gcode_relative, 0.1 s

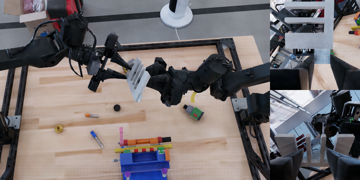R 39 -45 338, 0 97 26, 83 15 -54, 42. L 91 -7 282, -35 -89 -30, -55 45 -70, 26. Camera -271 -10 904, 44 -3 -90, -8 -100 -1

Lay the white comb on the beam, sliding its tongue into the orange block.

T1 G91 G1 X0.0 Y0.0 Z0.0 A0.0 B0.0 C0.0 S42.6
T2 G91 G1 X0.0 Y0.0 Z0.0 A0.0 B0.0 C0.0 S0.0
